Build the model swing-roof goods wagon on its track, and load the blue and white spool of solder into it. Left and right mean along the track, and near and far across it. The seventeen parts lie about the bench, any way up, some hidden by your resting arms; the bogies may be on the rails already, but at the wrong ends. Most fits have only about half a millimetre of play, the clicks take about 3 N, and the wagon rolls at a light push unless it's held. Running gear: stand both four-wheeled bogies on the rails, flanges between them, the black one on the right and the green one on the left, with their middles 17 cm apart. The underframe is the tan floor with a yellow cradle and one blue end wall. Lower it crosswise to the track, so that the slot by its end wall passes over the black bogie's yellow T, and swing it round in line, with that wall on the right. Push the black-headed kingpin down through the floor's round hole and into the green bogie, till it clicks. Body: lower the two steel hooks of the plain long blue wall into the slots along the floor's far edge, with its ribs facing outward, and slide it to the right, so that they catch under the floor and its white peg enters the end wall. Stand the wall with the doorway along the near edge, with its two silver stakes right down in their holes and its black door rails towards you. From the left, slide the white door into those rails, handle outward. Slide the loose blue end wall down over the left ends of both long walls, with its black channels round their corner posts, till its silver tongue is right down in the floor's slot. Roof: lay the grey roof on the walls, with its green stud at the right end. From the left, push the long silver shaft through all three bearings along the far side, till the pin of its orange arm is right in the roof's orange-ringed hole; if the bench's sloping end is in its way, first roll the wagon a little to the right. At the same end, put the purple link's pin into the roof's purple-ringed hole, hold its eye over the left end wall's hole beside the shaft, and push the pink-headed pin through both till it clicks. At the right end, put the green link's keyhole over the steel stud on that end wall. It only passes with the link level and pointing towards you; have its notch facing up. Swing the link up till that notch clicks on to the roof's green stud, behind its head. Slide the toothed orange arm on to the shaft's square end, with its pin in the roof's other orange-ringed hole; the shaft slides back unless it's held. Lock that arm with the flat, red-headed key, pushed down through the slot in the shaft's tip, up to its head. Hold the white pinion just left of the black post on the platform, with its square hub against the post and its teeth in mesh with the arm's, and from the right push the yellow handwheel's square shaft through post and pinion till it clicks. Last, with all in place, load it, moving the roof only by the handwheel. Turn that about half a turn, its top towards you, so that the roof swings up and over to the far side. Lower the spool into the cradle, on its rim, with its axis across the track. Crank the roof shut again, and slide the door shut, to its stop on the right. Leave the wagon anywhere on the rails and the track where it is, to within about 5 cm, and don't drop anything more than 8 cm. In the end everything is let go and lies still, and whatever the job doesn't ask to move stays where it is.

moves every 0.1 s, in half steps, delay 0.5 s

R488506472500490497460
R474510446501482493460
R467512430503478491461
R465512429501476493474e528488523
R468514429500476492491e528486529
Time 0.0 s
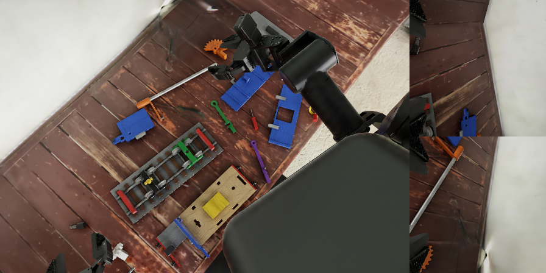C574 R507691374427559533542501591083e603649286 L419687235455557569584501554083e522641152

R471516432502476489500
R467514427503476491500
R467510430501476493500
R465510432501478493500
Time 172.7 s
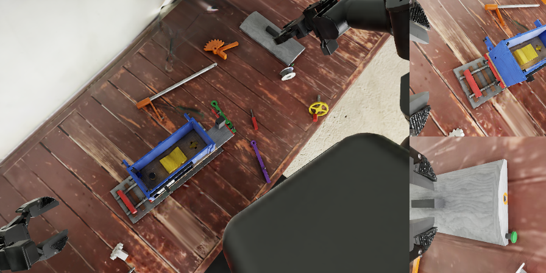C574 R574726422463587534432500426040e606610339 L410688249533584542527534410070e440601173

R500500500500500500487
R500500500500500500487
R496464496
R493428493500498500490
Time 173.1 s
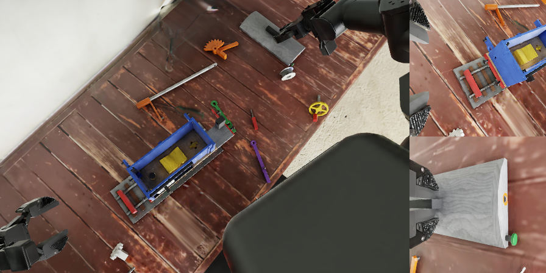C574 R574727422464587534432501426014e606609339 L410688249533584542527534410070e440601173

R472408471500488503490
R447414445500480503490
R437420427497478503490
R436418428499478504490
R437414430500476503490
R440414430500476503490
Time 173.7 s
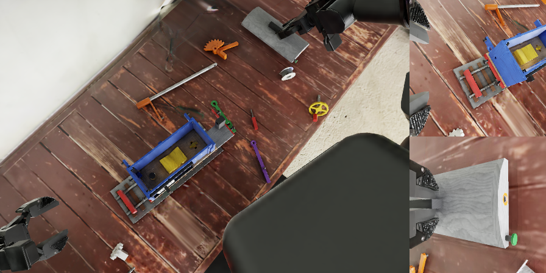C574 R574716421464587534434502425014e614599340 L410688249533584542527534410070e440601173

R437418430500476503490
R437424427501476501490
R441442431501478501490
R449460441500480503490
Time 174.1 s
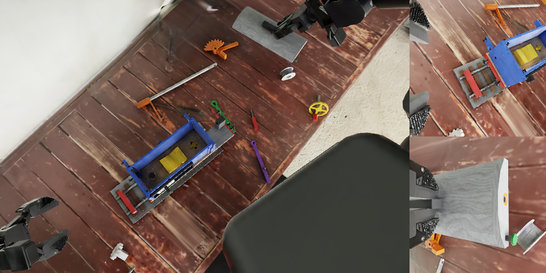C574 R563700406459587527447501415014e624584338 L410688249533584542527534410070e440601173

R454470443499482501490
R471478464500488500490
R466484463501488501490
R463488454501484501490
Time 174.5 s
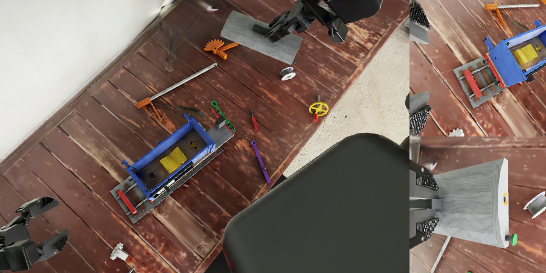C574 R552686392454587520461501408014e628575336 L410688249533584542527534410070e440601173

R451488441499480501490
R466490460500488500490
R463492457501486501490
R459496450501482501490
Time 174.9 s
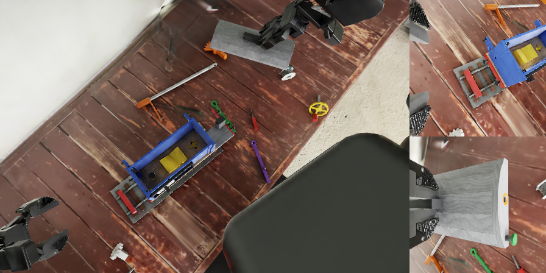C574 R545682383452587515470501404014e629573335 L410688249533584542527534410070e440601173

R449498438499480501490
R466496460499488501490
R466494460501488501490
R460496452501484501490
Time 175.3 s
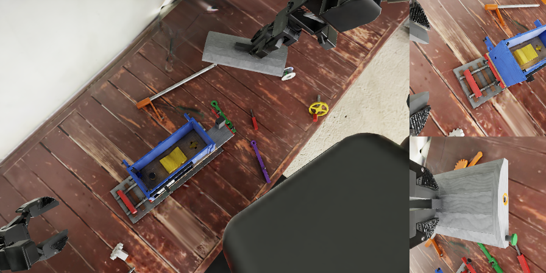C574 R539681374451587510481501402014e629574336 L410688249533584542527534410070e440601173

R448496435499480501490
R466496460500486500490
R465494461500486503490
R460496452501484501490
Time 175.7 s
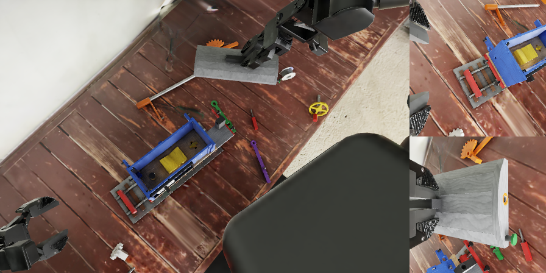C574 R532681365451587505491501400014e627576337 L410688249533584542527534410070e440601173

R451496435499480501490
R466494460500486503490
R466494463501486501490
R460498452500484500490
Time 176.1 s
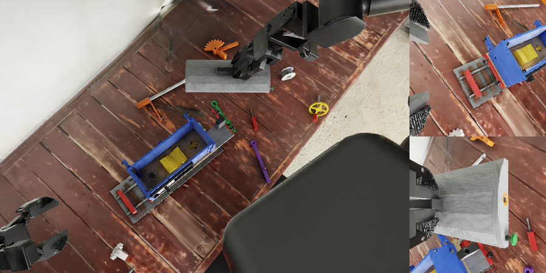C574 R524681355450587500502501400014e624580339 L410688249533584542527534410070e440601173

R448494435499480501490
R469494460501486501490
R468494461500486503490e482534502
R460498452500484500490e472546504
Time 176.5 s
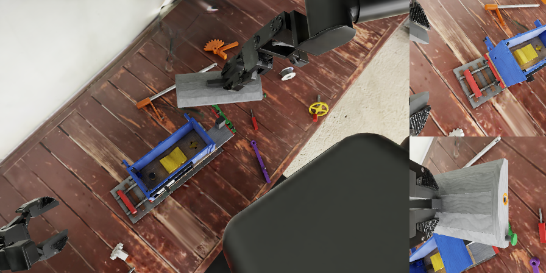C574 R517681346451587494513501401014e620584341 L410688249533584542527534410070e440601173

R453498434499482501490
R470496458500488503490
R471496461499488501490
R465498450500484500490
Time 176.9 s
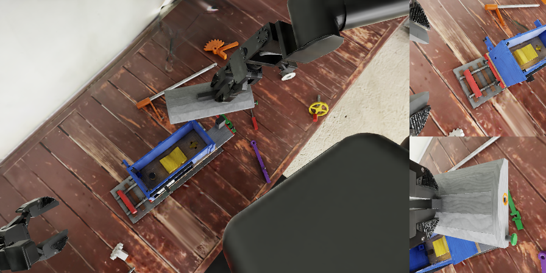C574 R510681336451587489525502403014e614590343 L410688249533584542527534410070e440601173

R460496446499484501490
R463498449500482500490
R459498445500482500490
R469496460499488501490
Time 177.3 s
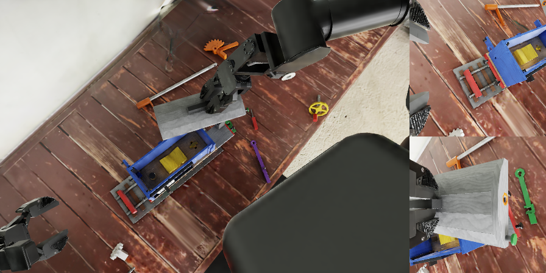C574 R503681326452586484534501406014e608598344 L410688249533584542527534410070e440601173

R474498467500488500490
R468502461503486500490
R463498449499484501490
R469498457500486500490
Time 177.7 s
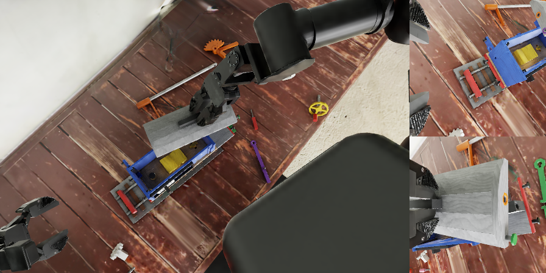C574 R494681315455586477546500411014e599603344 L410688249533584542527534410070e440601173

R472500465500488500490
R472498463500488500490
R476502470500490500490
R478502474500492500490
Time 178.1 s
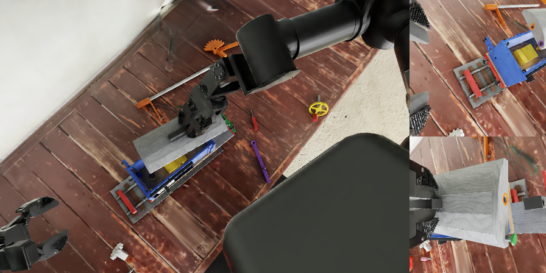C574 R488680306457586472555501416014e590607344 L410688249533584542527534410070e440601173

R488504486
R493508490500496500490
R494514495
R494512492
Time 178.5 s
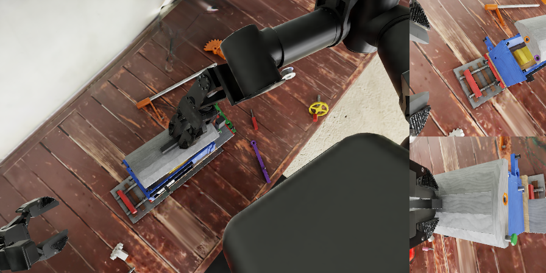C574 R483681299459586469561501421014e582609344 L410688249533584542527534410070e440601173

R497512494
R499514499
R501516499
R500510497
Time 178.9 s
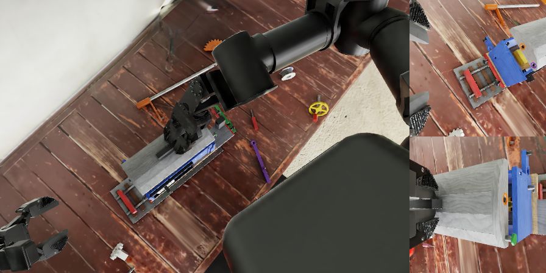C574 R481682297460586468563501423014e579611343 L410688249533584542527534410070e440601173

R503508497
R503510500
R503508500
R504504501
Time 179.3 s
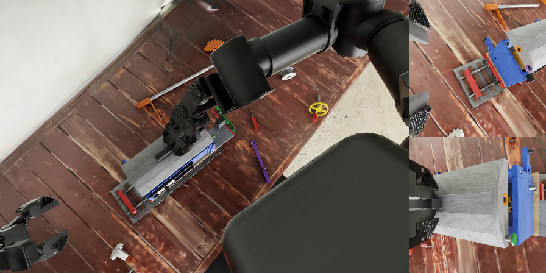C574 R480685296460586468563501423014e578611343 L410688249533584542527534410070e440601173

hold
hold
hold
hold
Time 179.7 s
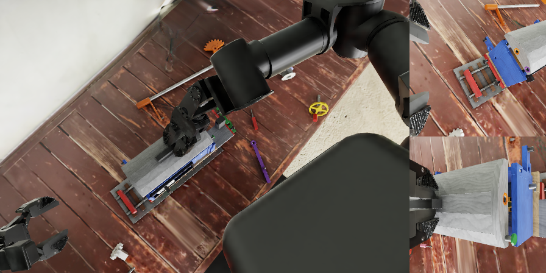C574 R480686296460586468564501423014e578612342 L410688249533584542527534410070e440601173

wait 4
R500506500
R500512500499498501490
R501518501
R504520501
R503514500
R503508503
R504502507
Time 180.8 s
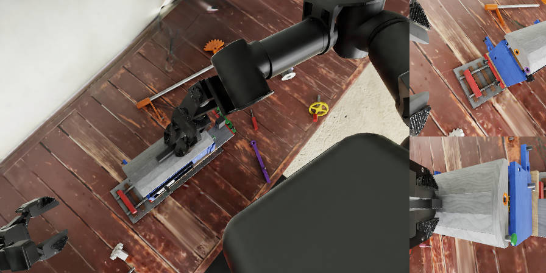C574 R480687296460585467564501423014e579612342 L410688249533584542527534410070e440601173

R506504505
R501506501
R500508497500500497490
R499508499501500496490
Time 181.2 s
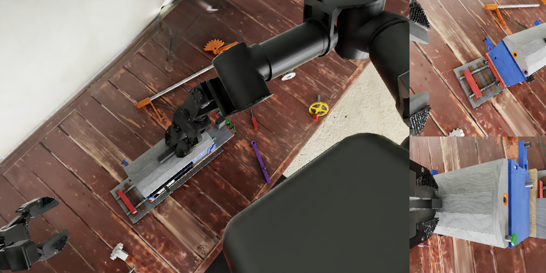C574 R481689296460585467564501423014e580613342 L410688249533584542527534410070e440601173

R500504500
hold
hold
hold
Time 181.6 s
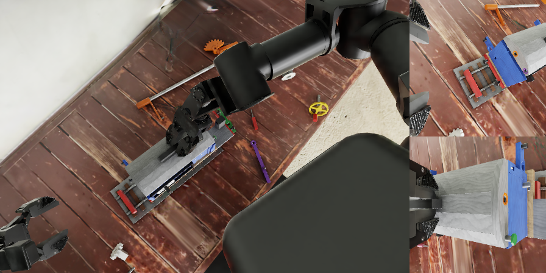C574 R481690297460586467564500423014e580612342 L410688249533584542527534410070e440601173

R500502500500500500518
R500502500500500500518
R500502500500500500515
R500500500500500500507
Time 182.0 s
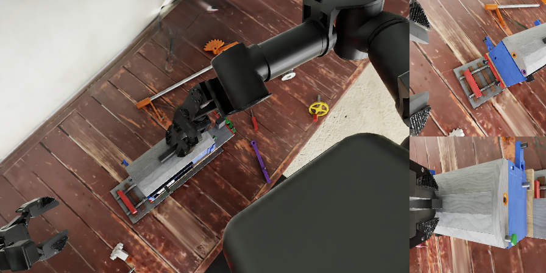C574 R481690297461586468564500423014e579613342 L410688249533584542527534410070e440601173

hold
hold
hold
R510470510
R520440519
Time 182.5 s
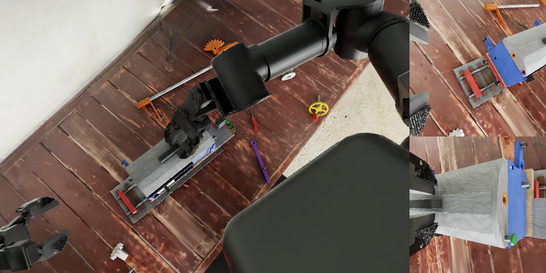C574 R481691297461586468564500423030e579612342 L410688249533584542527534410070e440601173

R510444548507502498507
R499464565513504495507
R498478564513504495506
R495488569514506494500
R497498574515506492500
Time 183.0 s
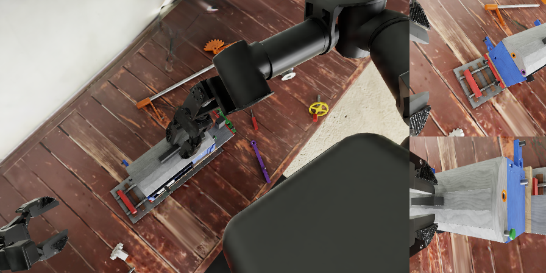C574 R484685298462587467564499423030e580610343 L410688249533584542527534410070e440601173

R492500578515506492500
R496500548508504494500
R494500547510504495500
R493500562513506493500
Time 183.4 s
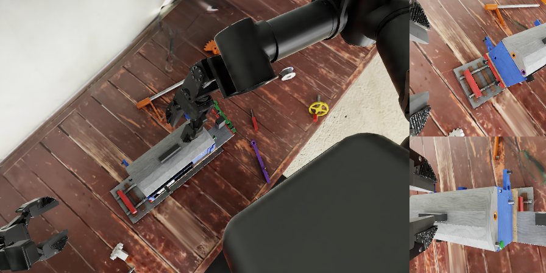C574 R484680310465590475562503422037e580605346 L410688249533584542527534410070e440601173

R492500578515508492500
R494500550510504495500
R497502547508504494500
R495500561513504493500
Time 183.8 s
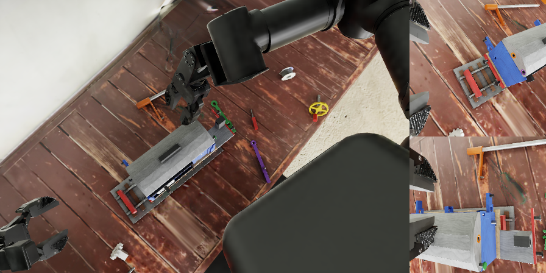C574 R483680322468593484560507420037e577601347 L410688249533584542527534410070e440601173

R492498578515506492500
R496500548508504494500
R497518544508504494500
R495534553511504494500
